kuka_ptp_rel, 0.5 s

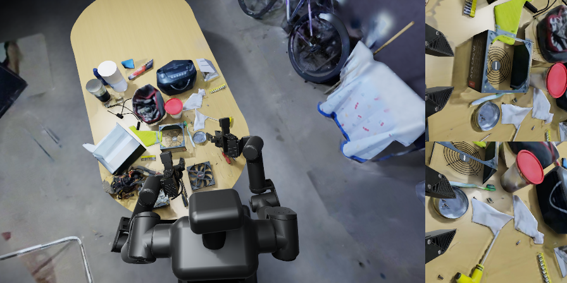R joints -20 -1 8 -112 -65 85 -44, 500 -7 128, 55 40 -73, 31 -91 -27, 47. L joints 12 28 -5 -147 99 54 89, 344 188 151, 62 4 -78, 17 -98 8, 45. Camera 71 -3 1251, 32 0 -95, -3 -100 -1

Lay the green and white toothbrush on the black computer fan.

R: PTP_REL {A1 -7.79, A2 0.00, A3 9.29, A4 14.60, A5 -7.87, A6 -8.37, A7 -5.25}
R: GRIP(45.5)
L: PTP_REL {A1 -34.46, A2 29.82, A3 -54.74, A4 -4.53, A5 2.40, A6 -46.12, A7 -0.08}
L: GRIP(44.9)
